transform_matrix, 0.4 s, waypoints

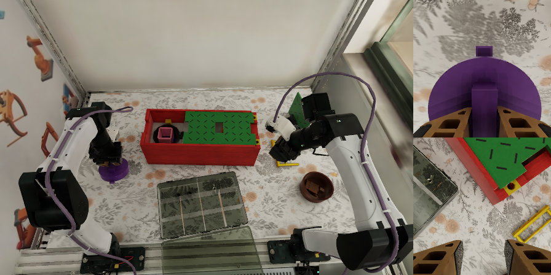R 265 -225 236, 30 38 -88, 77 -64 -1, 35. L 293 319 124, -6 4 -100, 8 -100 -4, 18. Camera -102 16 879, 54 -3 -84, -5 -100 1
right matrix: 0.564 0.770 0.300 0.265 0.671 -0.639 0.376 -0.225 0.481 -0.011 -0.877 0.236; gripper: 0.035
left matrix: 0.995 0.077 -0.061 0.293 0.079 -0.996 0.036 0.319 -0.058 -0.041 -0.997 0.124; gripper: 0.018

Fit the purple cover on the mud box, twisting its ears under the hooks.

right matrix: 0.563 0.769 0.302 0.265 0.672 -0.639 0.376 -0.225 0.482 -0.008 -0.876 0.236; gripper: 0.036
left matrix: 0.905 0.302 0.298 0.337 0.298 -0.953 0.059 0.252 0.302 0.035 -0.953 0.259; gripper: 0.000
